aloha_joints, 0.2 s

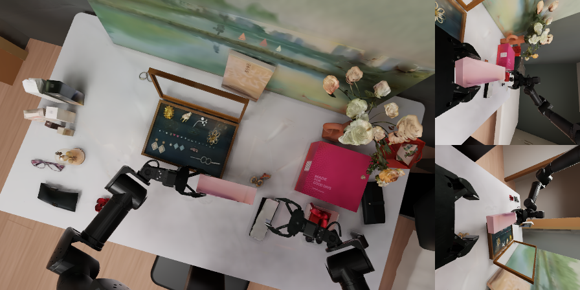R joints -8 -57 51 -100 -30 -9 46, 301 -96 179, -1 92 -39, 100 -2 -7, 85. L joints 18 39 -10 -96 19 -11 -66, 304 151 179, 11 -95 -29, -99 -13 3, 64. Camera 393 138 1171, 6 3 -100, 36 -93 0
[0.322, 0.688, -0.179, -1.677, 0.328, -0.189, -1.149, 0.59, -0.142, -0.987, 0.888, -1.752, -0.530, -0.152, 0.808, 0.79]

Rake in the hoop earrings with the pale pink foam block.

[0.441, 0.733, -0.079, -1.737, 0.367, -0.149, -1.068, 0.22, -0.137, -0.998, 0.883, -1.743, -0.538, -0.167, 0.816, 0.80]
